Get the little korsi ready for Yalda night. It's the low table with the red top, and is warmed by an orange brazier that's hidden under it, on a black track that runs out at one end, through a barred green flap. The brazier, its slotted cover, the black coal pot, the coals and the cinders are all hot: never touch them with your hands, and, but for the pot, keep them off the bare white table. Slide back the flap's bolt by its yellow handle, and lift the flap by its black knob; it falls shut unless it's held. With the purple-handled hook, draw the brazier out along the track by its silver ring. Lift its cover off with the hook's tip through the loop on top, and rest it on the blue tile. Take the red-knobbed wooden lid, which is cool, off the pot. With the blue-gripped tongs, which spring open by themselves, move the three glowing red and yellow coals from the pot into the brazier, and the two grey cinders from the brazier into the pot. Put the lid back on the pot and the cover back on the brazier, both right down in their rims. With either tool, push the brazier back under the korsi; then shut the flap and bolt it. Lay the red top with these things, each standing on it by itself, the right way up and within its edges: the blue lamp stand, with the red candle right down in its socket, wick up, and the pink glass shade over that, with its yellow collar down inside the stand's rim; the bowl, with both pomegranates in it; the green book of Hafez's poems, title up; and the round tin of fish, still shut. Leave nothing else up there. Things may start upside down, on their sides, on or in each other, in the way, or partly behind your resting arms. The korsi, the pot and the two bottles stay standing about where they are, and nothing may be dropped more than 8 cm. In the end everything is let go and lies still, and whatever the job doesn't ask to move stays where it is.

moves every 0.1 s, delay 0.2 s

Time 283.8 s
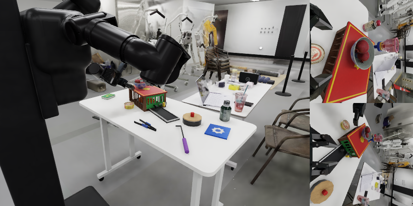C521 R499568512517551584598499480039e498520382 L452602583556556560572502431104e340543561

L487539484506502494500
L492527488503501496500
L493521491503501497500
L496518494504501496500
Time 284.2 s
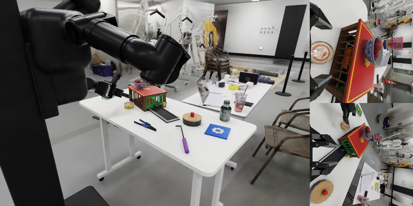C521 R499568512517551584598499480039e498520382 L448613579562547562570501429104e338548556

L494522492503501497500
L495517494502500497500
L496513496502500498500
L498510496
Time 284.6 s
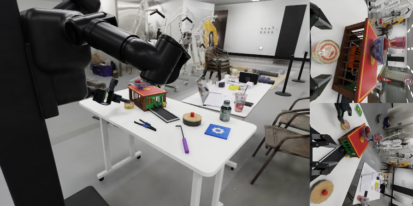C521 R499568512517551584598499480039e498520382 L447619577566539564569500428104e338553551

L498508497501500499500
L499507497501501498500
L498509497501501498500
L498509497502500499500
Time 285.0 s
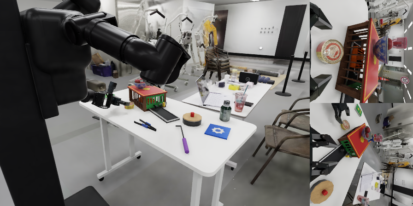C521 R499568512517551584598499480039e498520382 L446621576568536564569500427104e339555549

L498507498
L499504499
hold
hold
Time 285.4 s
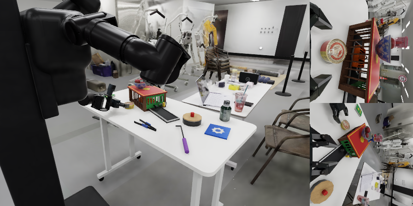C521 R499568512517551584598499480039e498520382 L446624575568535564569500427104e340557547

hold
L503502503
L506503506
L511505512
L515506516
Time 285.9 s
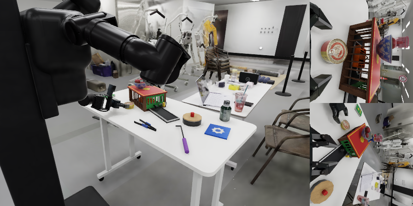C521 R499568512517551584598499480039e498520382 L447625575568535564569500427104e341557547

L515506517
L514505516
L510503512
L507502509
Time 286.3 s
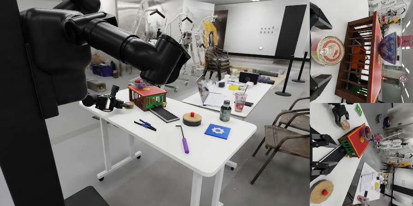C521 R499568512517551584598499480039e498520382 L452628581568535564568500427104e346559546

L504501505500500499460
L502500503500500499460
L500499502500499500460
L500499501500499500460
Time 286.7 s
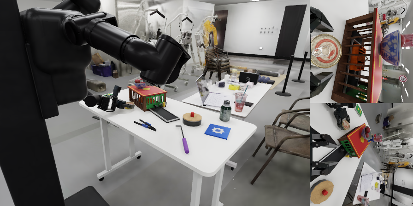C521 R499568512517551584598499480039e498520382 L454628582569534564568500427077e348560546

L501499501500500500460
L501499501500500500460
L500499501500500500460
L500496501
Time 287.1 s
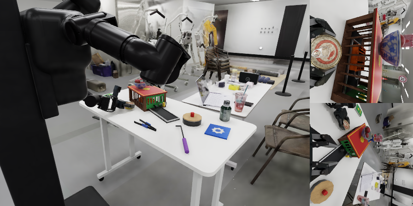C521 R499568512517551584598499480039e498520382 L454628582568534564568500427076e348559546

L500492501
L500486501
L500481501
L501483501
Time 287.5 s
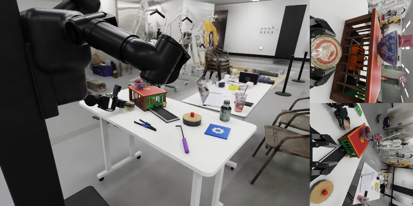C521 R499568512517551584598499480039e498520382 L454626582568535564569500427076e347558547

L501487501
L500494500
L500498500e497501497
hold
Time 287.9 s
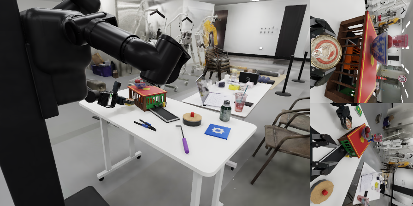C521 R499568512517551584598499480039e498520382 L454621583568534564569500427076e345556549

hold
hold
hold
L499493497
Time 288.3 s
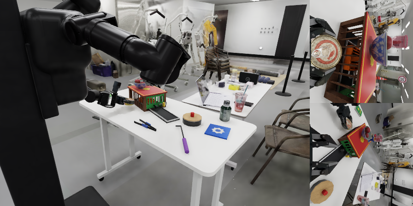C521 R499568512517551584598499480039e498520382 L454620583568534564569500427076e343556549

L498487495
L494474492
L491464489
L490454486
L490450484
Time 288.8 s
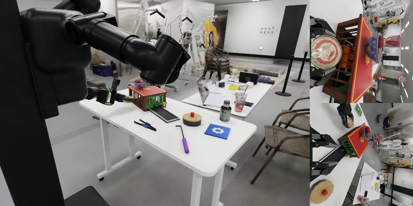C521 R499568512517551584598499480039e498520382 L452611580568534565569500427076e340552552

L500454487
L508460491
L522473497
L532484502e521512498
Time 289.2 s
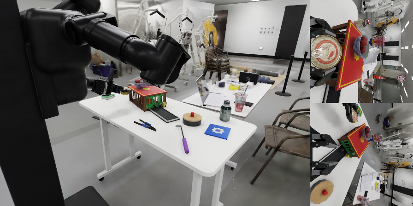C521 R499568512517551584598499480039e498520382 L452593574568535564568500427076e336547556

L529491504e520514496
L529495506
L533499507
L538498506
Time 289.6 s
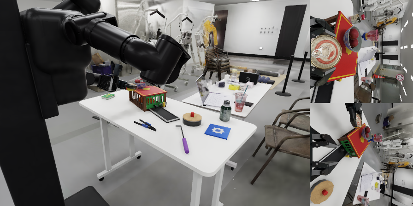C521 R499568512517551584598499480039e498520382 L464590574568535564568500427076e344550556

L523498505
L523498505
L529500507
L537498507500499500490
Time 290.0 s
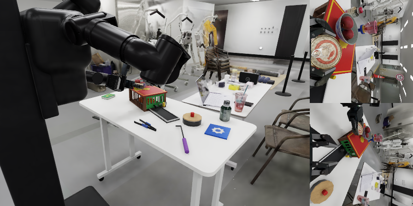C521 R499568512517551584598499480039e498520382 L476590576568535564568500427076e354553555

L523498506
L523498507
L529500511
L535498513
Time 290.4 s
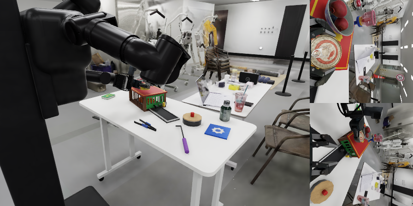C521 R499568512517551584598499480039e498520382 L485590577568535565569501427076e364555553

L534498517
L531500520e530500492
L526500519e527499492
L515501513
